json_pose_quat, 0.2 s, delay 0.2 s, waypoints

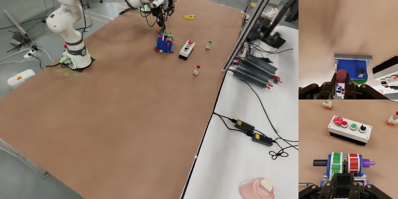R 429 -23 181, 52 10 -85, 31 -95 8, 28. L 354 181 144, 25 -71 -66, 94 35 -2, 17. Camera 859 -1163 863, -24 55 -80, 88 47 6
{"right": {"position": [0.429, -0.023, 0.181], "rotation": [0.003, -0.947, -0.165, -0.277], "gripper": 0.028}, "left": {"position": [0.354, 0.181, 0.144], "rotation": [0.336, 0.515, 0.750, -0.243], "gripper": 0.017}}

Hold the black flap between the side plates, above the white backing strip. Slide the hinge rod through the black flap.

{"right": {"position": [0.428, -0.022, 0.178], "rotation": [0.008, -0.948, -0.162, -0.273], "gripper": 0.000}, "left": {"position": [0.353, 0.181, 0.144], "gripper": 0.000}}
